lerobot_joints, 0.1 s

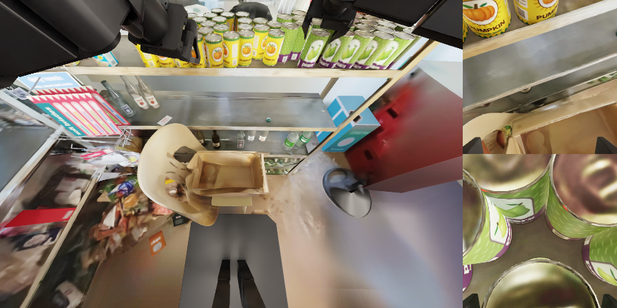R joints -95 30 90 -77 -84 -70 67, 737 -245 80, 49 -21 -84, -39 -92 0, 70. L joints 88 -43 -78 124 78 60 -70, 567 137 96, 60 -22 -77, -35 -94 0, 64. Torso joints 65. Base. Camera 217 25 246, 49 0 -87, 1 -100 1
{"right_j1.pos": -94.7, "right_j2.pos": 29.5, "right_j3.pos": 89.9, "right_j4.pos": -77.0, "right_j5.pos": -84.3, "right_j6.pos": -70.5, "right_j7.pos": 67.3, "right_grip.pos": 70, "left_j1.pos": 87.8, "left_j2.pos": -43.0, "left_j3.pos": -77.8, "left_j4.pos": 124.5, "left_j5.pos": 77.7, "left_j6.pos": 60.0, "left_j7.pos": -69.7, "left_grip.pos": 64, "t1.pos": 65.2, "forward.pos": 0.0, "left.pos": 0.0, "turn_left.pos": 0.0}

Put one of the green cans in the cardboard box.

{"right_j1.pos": -94.8, "right_j2.pos": 29.5, "right_j3.pos": 89.9, "right_j4.pos": -77.0, "right_j5.pos": -84.3, "right_j6.pos": -70.5, "right_j7.pos": 67.3, "right_grip.pos": 67, "left_j1.pos": 87.8, "left_j2.pos": -43.0, "left_j3.pos": -77.8, "left_j4.pos": 124.5, "left_j5.pos": 77.7, "left_j6.pos": 60.0, "left_j7.pos": -69.7, "left_grip.pos": 64, "t1.pos": 65.2, "forward.pos": -0.1, "left.pos": 0.0, "turn_left.pos": 0.0}
